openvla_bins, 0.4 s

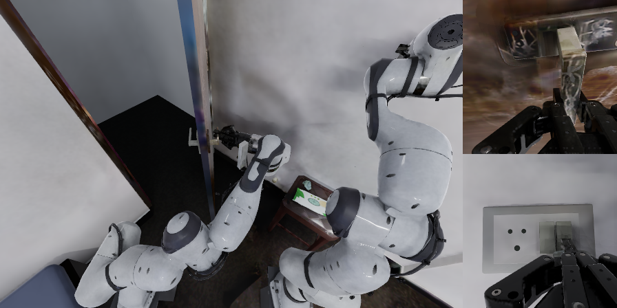R 656 -351 658, 55 -27 79, -78 -49 38, 0. L -71 -97 864, -93 -29 24, 3 -71 -70, 19. Camera 1074, 3 -64 -77

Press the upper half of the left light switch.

114 134 108 128 128 128 152 86 136 129 95 137 137 1
